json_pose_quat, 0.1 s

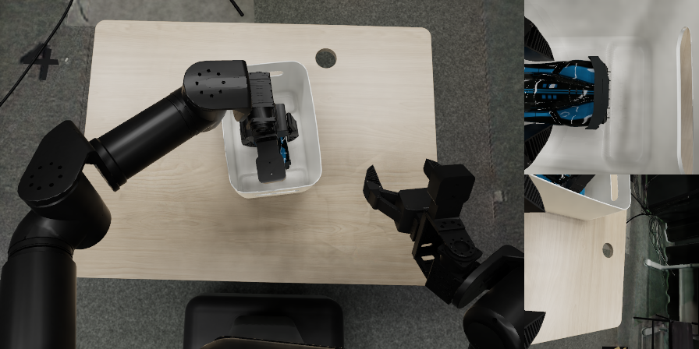R 376 -224 201, 78 15 -61, 14 -99 -6, 94. L 459 -5 40, 2 -11 -99, -15 98 -11, 67. Camera 202 8 974, 19 0 -98, 2 -100 0
{"right": {"position": [0.376, -0.224, 0.201], "rotation": [0.060, -0.897, -0.050, -0.436], "gripper": 0.094}, "left": {"position": [0.459, -0.005, 0.040], "rotation": [0.006, -0.078, 0.996, -0.054], "gripper": 0.067}}

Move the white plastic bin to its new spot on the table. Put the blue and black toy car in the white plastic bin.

{"right": {"rotation": [0.060, -0.897, -0.049, -0.435]}, "left": {"position": [0.457, -0.006, 0.025], "rotation": [0.003, -0.078, 0.996, -0.051], "gripper": 0.050}}
